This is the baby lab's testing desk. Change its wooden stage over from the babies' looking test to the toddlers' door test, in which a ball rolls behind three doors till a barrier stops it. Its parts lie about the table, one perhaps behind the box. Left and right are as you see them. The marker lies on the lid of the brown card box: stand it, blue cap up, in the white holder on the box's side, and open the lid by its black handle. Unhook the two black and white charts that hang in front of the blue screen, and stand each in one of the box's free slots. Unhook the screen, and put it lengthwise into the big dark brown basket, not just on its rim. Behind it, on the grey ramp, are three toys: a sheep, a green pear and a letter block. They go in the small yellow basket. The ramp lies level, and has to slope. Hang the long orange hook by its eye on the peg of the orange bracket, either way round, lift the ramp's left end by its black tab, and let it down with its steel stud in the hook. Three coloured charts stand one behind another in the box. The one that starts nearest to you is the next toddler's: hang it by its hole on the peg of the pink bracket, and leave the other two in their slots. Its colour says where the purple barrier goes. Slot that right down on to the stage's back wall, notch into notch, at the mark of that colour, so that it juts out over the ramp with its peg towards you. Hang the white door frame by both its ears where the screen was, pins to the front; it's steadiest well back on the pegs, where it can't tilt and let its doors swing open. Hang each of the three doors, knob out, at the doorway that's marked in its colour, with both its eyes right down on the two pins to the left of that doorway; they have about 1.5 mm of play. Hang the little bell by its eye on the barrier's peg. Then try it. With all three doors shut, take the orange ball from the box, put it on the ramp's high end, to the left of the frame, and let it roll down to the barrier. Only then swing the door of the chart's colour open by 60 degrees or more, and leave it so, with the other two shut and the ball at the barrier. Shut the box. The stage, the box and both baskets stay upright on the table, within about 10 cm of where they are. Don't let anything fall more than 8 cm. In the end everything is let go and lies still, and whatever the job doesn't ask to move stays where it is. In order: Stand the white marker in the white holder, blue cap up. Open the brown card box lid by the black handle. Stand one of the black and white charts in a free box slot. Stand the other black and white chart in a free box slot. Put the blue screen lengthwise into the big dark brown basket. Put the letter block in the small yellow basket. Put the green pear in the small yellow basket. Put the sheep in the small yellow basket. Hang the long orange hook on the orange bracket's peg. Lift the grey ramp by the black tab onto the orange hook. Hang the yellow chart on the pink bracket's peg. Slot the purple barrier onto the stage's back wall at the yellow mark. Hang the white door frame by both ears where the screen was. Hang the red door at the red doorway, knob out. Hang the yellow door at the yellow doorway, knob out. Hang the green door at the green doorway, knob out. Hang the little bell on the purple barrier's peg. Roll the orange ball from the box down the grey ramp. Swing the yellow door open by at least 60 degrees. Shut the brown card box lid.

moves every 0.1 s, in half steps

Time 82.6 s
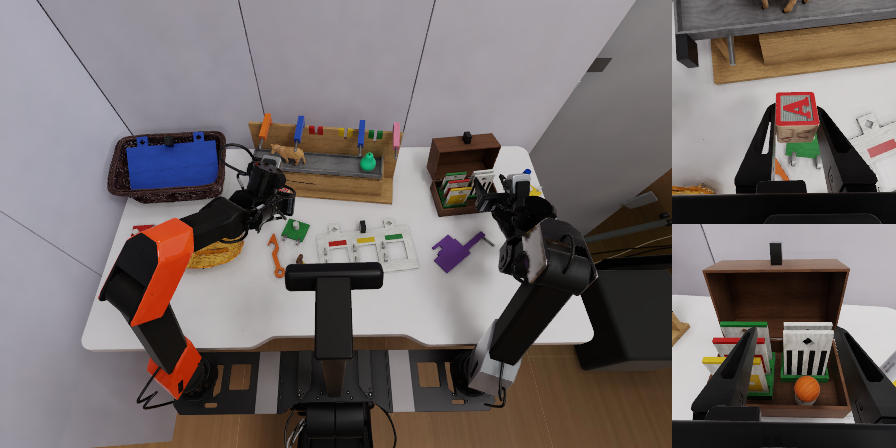C561 R595683384488514598599502512063 L463683370517571569598498478030

L375490457468488507490
L378498454468488507490
L379504449468486507490
L383510445466484506490
